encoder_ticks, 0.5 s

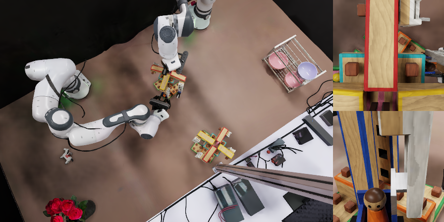R joints -27 80 64 -109 -8 136 -101, 377 -37 77, -56 70 -44, 79 61 -3, 35. L joints 49 -48 -89 -107 -48 101 -64, 315 29 285, 1 0 -100, 61 -79 1, 6. Camera 724 -233 1329, -19 12 -97, 53 85 0
1746,2953,2782,812,1960,3595,900,35,2607,1506,1036,833,1501,3199,1315,6

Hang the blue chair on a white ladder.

1753,2952,2780,824,1961,3587,898,0,2607,1508,1035,832,1501,3194,1316,0
